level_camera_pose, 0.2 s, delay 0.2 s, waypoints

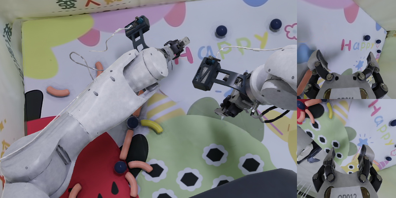R 184 849 283, -30 94 15, 45 0 89, 74. L 60 968 469, 30 75 59, 79 -54 29, 126. Camera 1042, 0 95 32, 100 0 0
R546712321470594515545500589074 L515742367530575559579446529126

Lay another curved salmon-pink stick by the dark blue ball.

R546712321469594515545500589074 L504736376517579559581455537126
